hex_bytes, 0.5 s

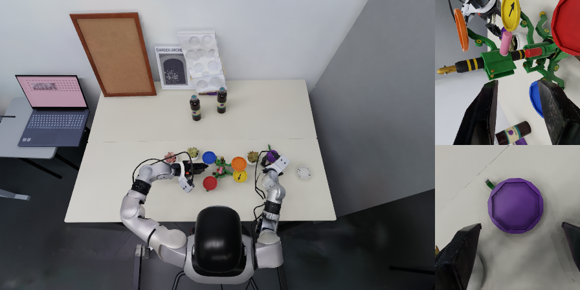R 265 987 400, 25 60 76, 76 36 -54, 72. L -51 862 317, 86 46 20, -45 89 -11, 34. Camera 1030, 0 90 44, 100 -1 0

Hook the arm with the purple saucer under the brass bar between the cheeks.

8067D89388088667C71C480080080080080080091A
